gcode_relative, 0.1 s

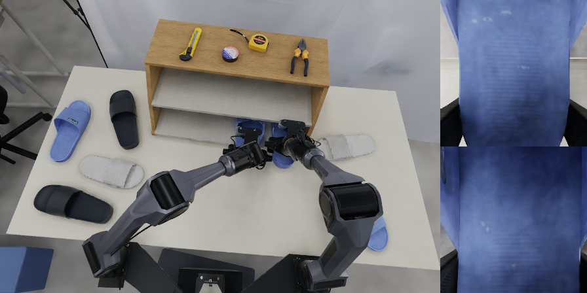R 416 -229 36, 42 -4 -91, -8 -100 0, 84. L 367 -89 45, 38 -1 -93, -6 -100 -1, 77. Camera 2 -4 893, 42 1 -91, 8 -100 3

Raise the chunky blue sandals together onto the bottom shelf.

T1 G91 G1 X0.2 Y0.2 Z0.4 A0.1 B-0.1 C0.0 S98.7
T2 G91 G1 X0.0 Y0.0 Z0.0 A-0.1 B0.1 C0.1 S92.0
